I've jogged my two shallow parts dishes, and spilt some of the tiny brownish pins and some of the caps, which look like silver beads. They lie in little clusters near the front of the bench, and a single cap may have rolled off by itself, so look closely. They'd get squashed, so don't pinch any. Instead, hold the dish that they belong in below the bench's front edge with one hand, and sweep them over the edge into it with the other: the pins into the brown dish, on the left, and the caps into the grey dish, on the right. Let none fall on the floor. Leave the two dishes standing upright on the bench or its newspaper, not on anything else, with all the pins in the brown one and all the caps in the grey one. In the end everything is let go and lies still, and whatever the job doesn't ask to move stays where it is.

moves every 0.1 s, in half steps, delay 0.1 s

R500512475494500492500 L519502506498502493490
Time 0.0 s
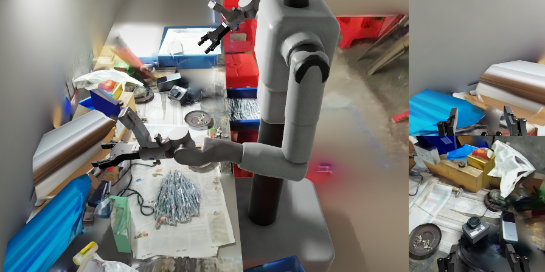C542 R498691611425557467460500592070e610669583 L421692443404526514514500599070e566688431

R499524451489498484500 L541506511495504484491
R497540413482496473489e515472530 L571506521492506472476
R496552389478494463489e510468545 L592508528490508465480
R501562368475490456484 L607504533487510462466
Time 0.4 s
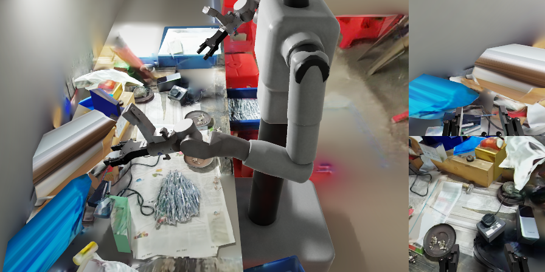C542 R497697599434564461461515591064e610667586 L431695446410542515517501599050e569687429

R498560365472492457490 L615508534487512458476
R492554363473492462486 L613512533487512458470
R492554365473492462490e438528528 L611518534487512458481
R491554367471492459486e428534521 L623540528480512451485e440414323
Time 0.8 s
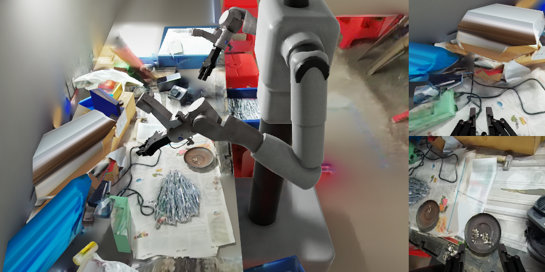C542 R498710572457572445468545583047e604668593 L452697452425564518524501597009e572685421

R493558367472492457490 L649556532475514441500e431412345
R491556367471492459486 L677580531470516431500e434424379
R502572360472492451491e387490574 L697598529466520424500e387362343
R506584348468492443487e369512539 L711608525465522419500e350322341
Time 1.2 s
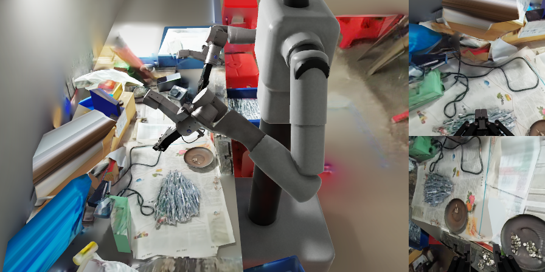C542 R496718548476567430478567571031e590670601 L464701460438576520529499596000e564676404

R504586346469492441491e362530503 L718620504460518415500e329308368
R504586379480492458492e392530483 L707622471455512420500e341326412
R500578422491494482500 L680610452455506431500e364360458
R505562453496498494500 L630582450464502450500e401404487
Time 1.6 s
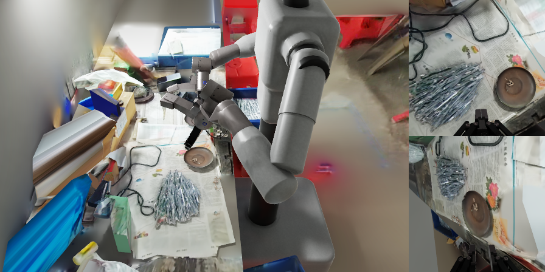C542 R497734523499557418499582557019e570674603 L491715471472594518541495591000e544657389

R509554467 L579552465475502468500e436444502
R505530485e483496507 L524518485489504490500
R502508494e487492513
R498502506
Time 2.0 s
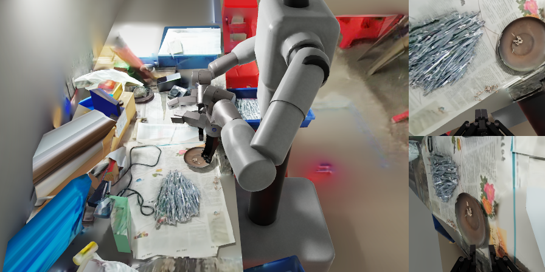C542 R498743517501556417500583556018e566676600 L505724466490599504542500591000e531646388

hold
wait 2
R493512483
R486524466
R491524463
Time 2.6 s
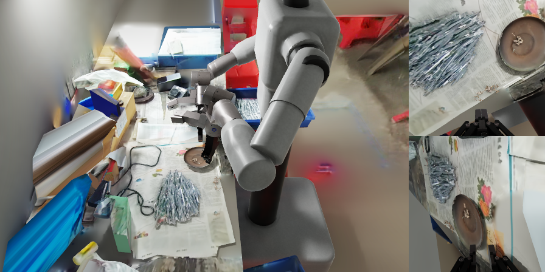C542 R497745516501557418500582557018e564676600 L505724466490599504542500591000e531646388

R495522471e477502494
R499512472e479498501
R502506473
R501504485502500501494
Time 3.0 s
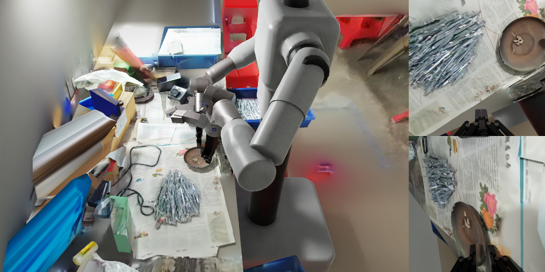C542 R496748509501556417500583556018e560677598 L505724466490599504542500591000e531646388

R502506494500500500494
R502508501500500500492e486492510
R502508501500500500495e486490512
R501508504502498501490
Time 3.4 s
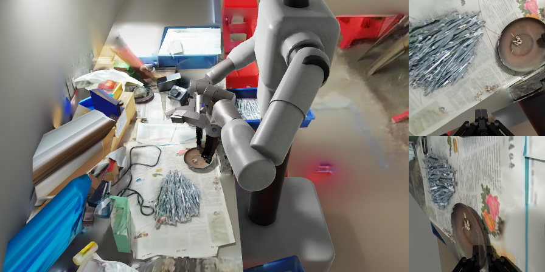C542 R496749508500556417500583556009e559677598 L505724466490599504542500591000e531646388

R499506502500498500493
R499504502
R501504503
R501500503
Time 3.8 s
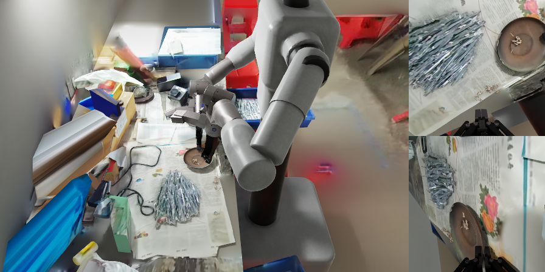C542 R496750508501556417500583556003e558676599 L505724466490599504542500591000e531646388

R501494503
R501484503
R501474503e498488518
R500472500e497484522
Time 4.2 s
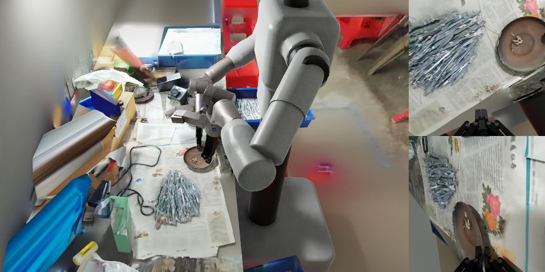C542 R496748508501556417500583556003e558676599 L505724466490599504542500591000e531646388

R500474500
R501484498
R500492500
hold
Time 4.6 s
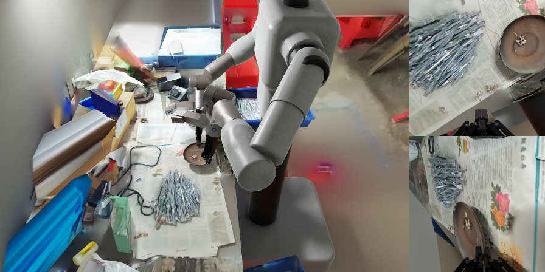C542 R496744508501556417500583556003e558674602 L505724466490599504542500591000e531646388

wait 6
R524500485500498500498
R549498468500494500498
R583498445501490498498
R605496431501488498498 Le480470498
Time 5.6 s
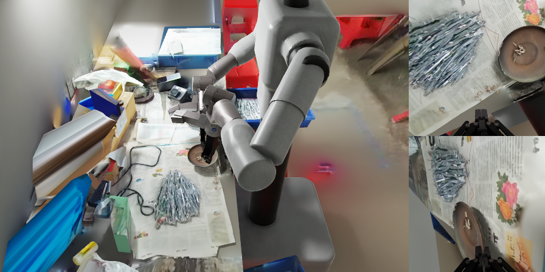C542 R502743505503557418498582557003e561674602 L505724466490599504542500591000e531646388

R618494423498486499498 Le475464498
R617494425498486499498 L497498497
R619494425499486497498
R618492423499486497498
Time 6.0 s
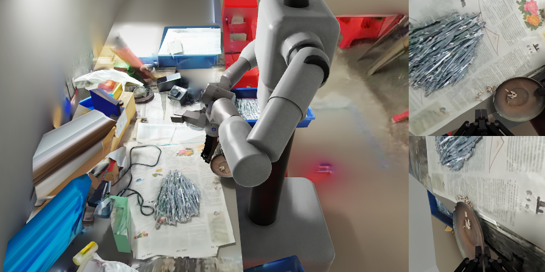C542 R527743489511558419493581558003e569677599 L505723466490599504542500591000e528642388

R605494431498486499498 Le479466499
R589496441498488499498 Le475460500
R554526463500494500498e522514471 L495498496
R530554478499498502498e511514472
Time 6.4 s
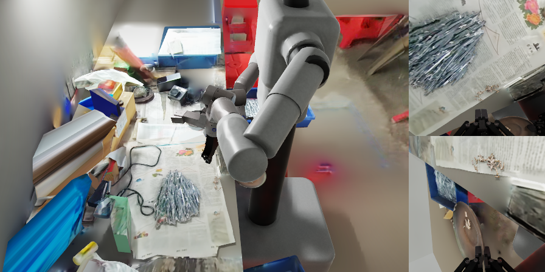C542 R542743479517558420488581557003e573679595 L505724466490599504542500591000e526639388

R513578494
R507584498501498503498 Le482470503
R498582499 Le480468504
R499578497501500503498 L497500497
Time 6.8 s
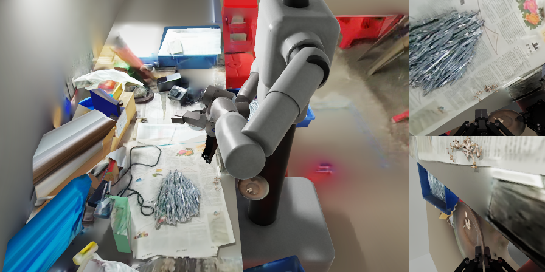C542 R545758478516558420486581557003e573681590 L505724466491599504542500591000e525637389

R484552499501512503498e509510473 L500510513501480496500
R471526499502522501498 L500520525500462494500
R465506497498530499498 L498524531498460493500e454508544
R466502500498530499498 L499524529498462493500e456504544
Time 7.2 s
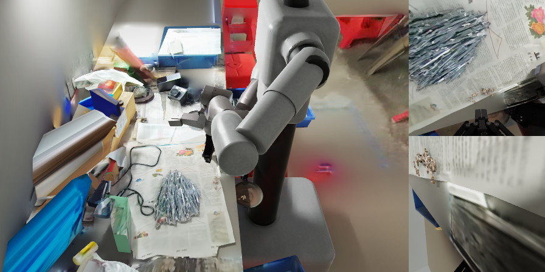C542 R540767478507559420491581559003e574683586 L506726469493600503525499597000e521638392

R485502499500516500498 L494514513496480499500
R497498497 L494506500
R499498496 L497502497
L497502497
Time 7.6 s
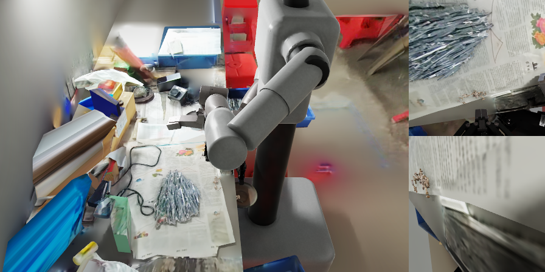C542 R537767478499559419497581559003e578683585 L505728472495600501513500599000e517639397

L497502497
hold
hold
hold
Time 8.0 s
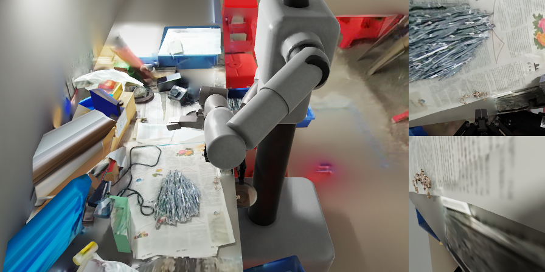C542 R537767478499559419497581559003e578683585 L505728472495600500513500599000e516639397

hold
hold
L500530500501500498500
L500560500501498496500
L506590496498498493500
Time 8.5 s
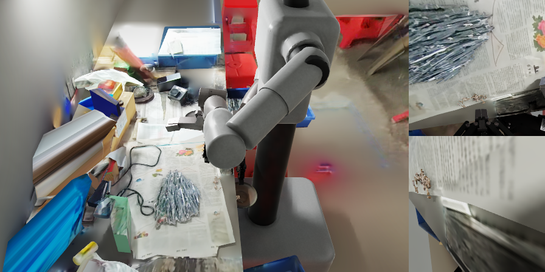C542 R537767478499559419497581559003e578683585 L504732472495600501513499599000e516640398

L508602496496498492500
L508592496498498493500
L508574496498498493500
L504544495
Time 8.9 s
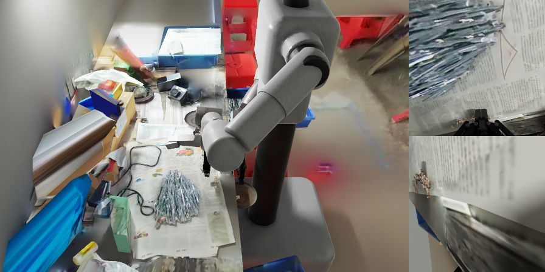C542 R537767478499559419497581559003e578683585 L505749472499600501511499599000e516647403

L503520497
L502506501e509510499
L502504501e509510497
hold
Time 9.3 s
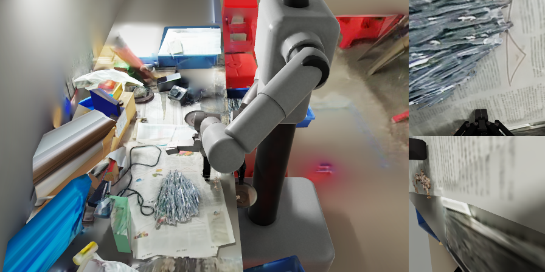C542 R537767478499559419497581559003e578683585 L505753472500600500511500599000e516649404

L501502496
L501500496
L501500496
hold
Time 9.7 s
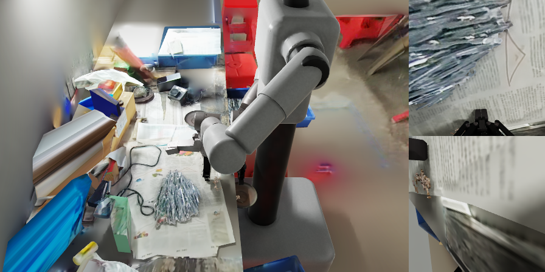C542 R537767478499559419497581559003e578683585 L505754472500600500511500599000e517650404

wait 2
L503500499
L504500499
L517500499
L528500497
L544500495
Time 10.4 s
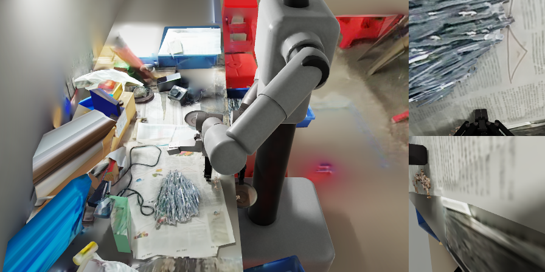C542 R537767478499559419497581559003e578683585 L507754472500600500511500599000e518650403

L552500496
L558500496
L559500494
L550500495
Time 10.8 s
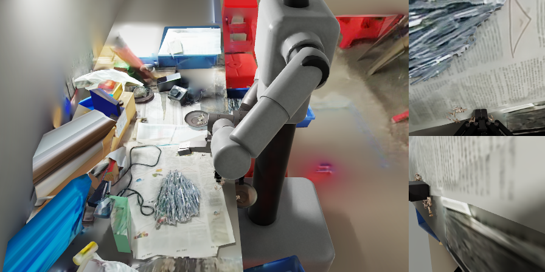C542 R537767478499559419497581559003e578683585 L516753470500600500511500599000e520651401

L541500497
L534500499
L530500497
L530500497
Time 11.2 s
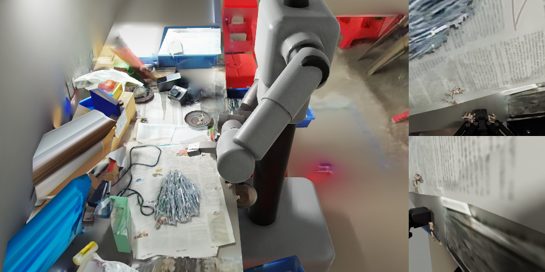C542 R537767478499559419497581559003e578683585 L524753470500600500511500599000e522652400

L528500497
L530500497e493494502
L530500497e488492504
L511472497
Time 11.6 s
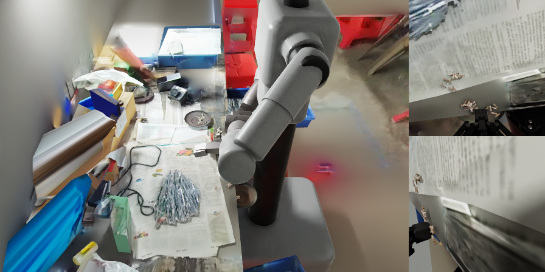C542 R537767478499559419497581559003e578683585 L530753469500600500510500599000e523652399

L495444496
L451432490503500505500
L422432481502502507500
L399428473501502509500
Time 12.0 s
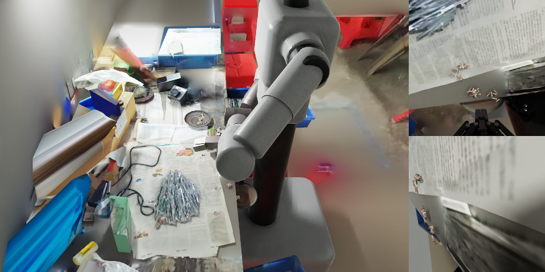C542 R537767478499559419497581559003e578683585 L525742466500600500512500599000e522644395

L394424471503502509500
L409438476501500509500
L430452483501500509500
L463474492
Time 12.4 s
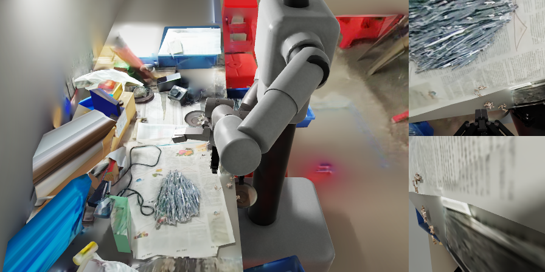C542 R537767478499559419497581559003e578683585 L510731461496600500513500599000e523635390

L484490499e494486500
L499498504e492492504
hold
hold
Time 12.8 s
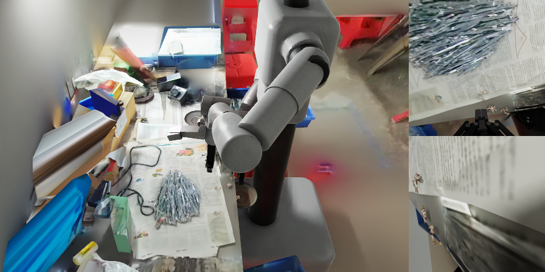C542 R537767478499559419497581559003e578683585 L507729460494600501513500599000e523633389

L499498504
L499498504
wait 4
R501500517 L513516513499500497500
R500500532 L525534525499502496500
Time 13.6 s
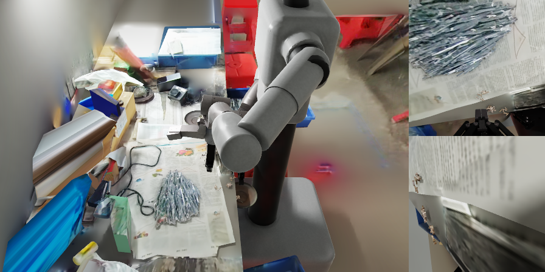C542 R537767478499559419497581559003e578683585 L506729461494600501513500599000e522633390

R499502527 L548558541498504493500
R501500511 L559574551498504493500
L562576550498506493500
L557572544498506493500
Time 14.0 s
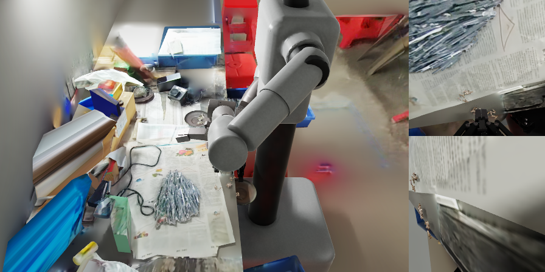C542 R537767481498559419497581559003e578682588 L515740470497600501515500599000e517642398

L534564526
L516558509
L506536496
L506518496
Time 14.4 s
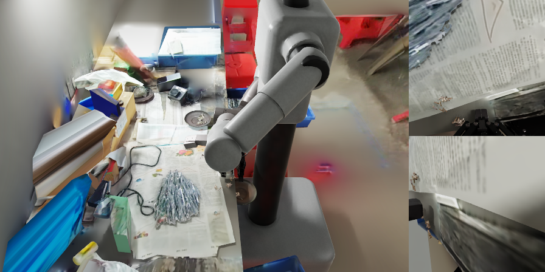C542 R537767482499559419497581559003e578682588 L520752475500600500517500599000e515650405

L511508497
L520504496
L530502493
L530502491
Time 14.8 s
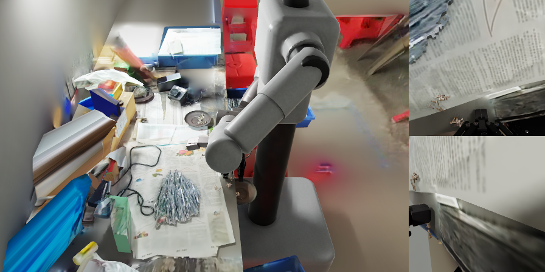C542 R537767482499559419497581559003e578682588 L523753475500600500517500599000e516651405

L530502491
L530502493
L530502491
L530502491e496496501
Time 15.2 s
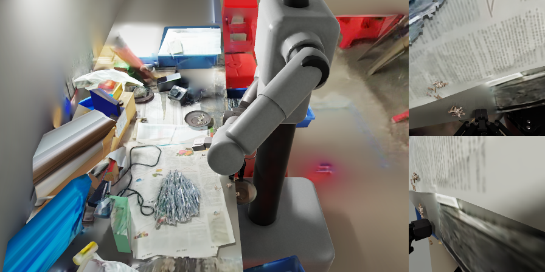C542 R537767482499559419497581559003e578682588 L528753474500600500517500599000e517651405

L516478490e491480495
L496452492
L456454479501498504500
L428468468502496507500
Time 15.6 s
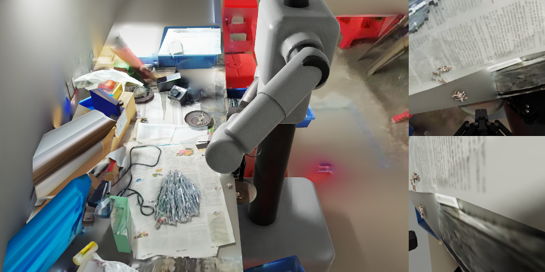C542 R537767482499559419497581559003e578682588 L530748472500600500517500599000e517648403

L404474452500494506500
L395472449500494506500
L406478454499494508500
L431482467500496506500
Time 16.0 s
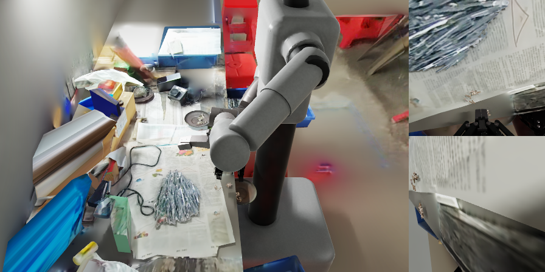C542 R537767482499559419497581559003e578682588 L513743464497600501515499599000e518639395

L466492482
L484498492
L499500497
hold
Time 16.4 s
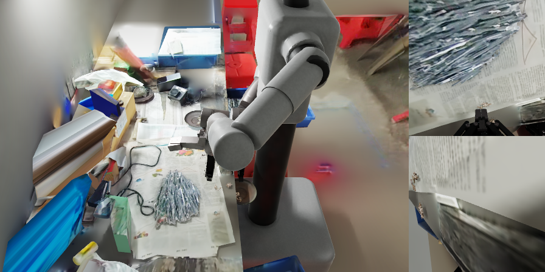C542 R537767482499559419497581559003e578682587 L507741461495600501514499599000e519636393

hold
R500500487 L499514497498484499500
R499500477 L499528497499470497500
R501500471 L503544497500458494500
R501502473 L504552499501452492500
R499502483 L504546499500458494500e524550504
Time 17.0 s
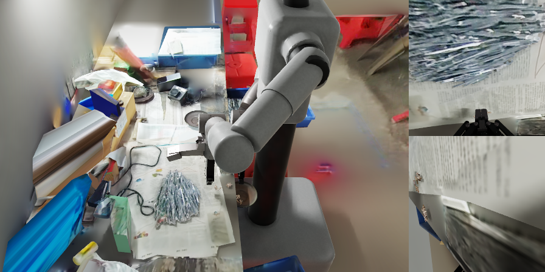C542 R537767478499559419497581559003e578683585 L506747461497600500489500599000e520640394

R498502493 L504536499501466496500e529550501
R497504501 L506524500501482496500
L507514498
L515506505
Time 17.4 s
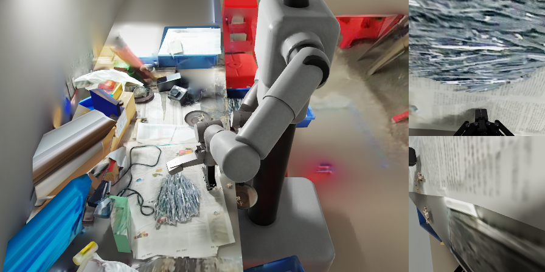C542 R537767476499559419497581559003e578683584 L506753460500600500471500596000e523647395

L525504508e520522498
L542502512e524528497
L556502516
L560502517
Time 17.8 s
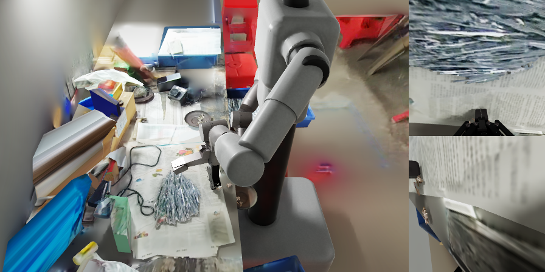C542 R537767476499559419497581559003e578683584 L511753462499600500471500596000e526650395

L560502517
L552502515
L542502512
L535500507
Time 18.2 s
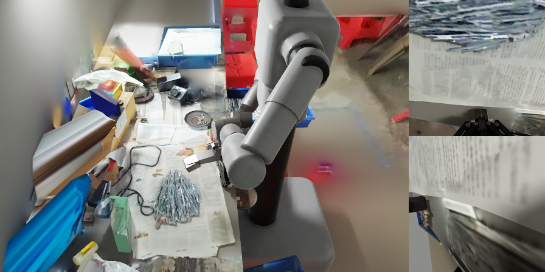C542 R537767476499559419497581559003e577683584 L522753465500600501471499596000e528653395

L533500509
L531502508
L531502508
L531500508
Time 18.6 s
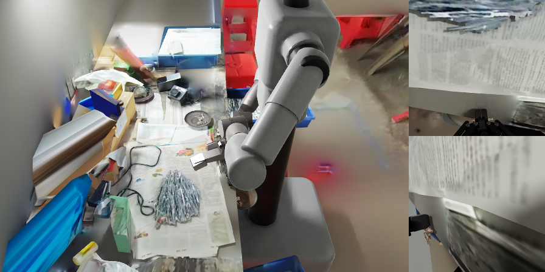C542 R537767476499559419497581559003e577683584 L526753467500600501471499596000e528654396

L533500509
L520476504
L506454500
L484448499501516504500
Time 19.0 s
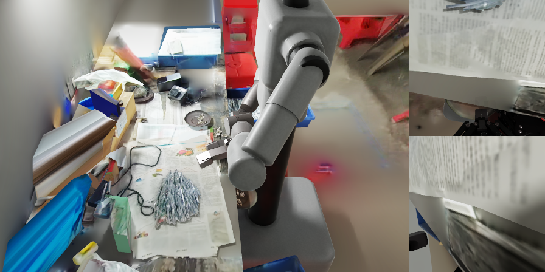C542 R537767476499559419497581559003e577683584 L531750468501600500471500596000e528654396

L472452495500532506500
L465452491500542506500
L459448489499546508500
L458448488499544508500e472442489
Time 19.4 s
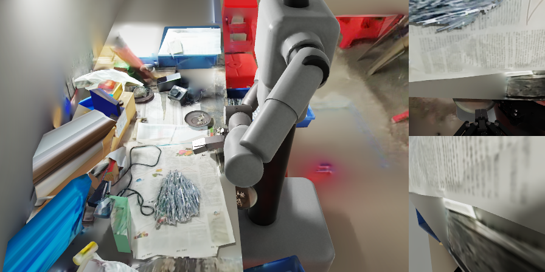C542 R537767476499559419497581559003e577683584 L526741467498600501495499600000e526648393

L459450491499544508500e473440491
L465462491498534506500
L475472494499522504500
L489486496501510503500
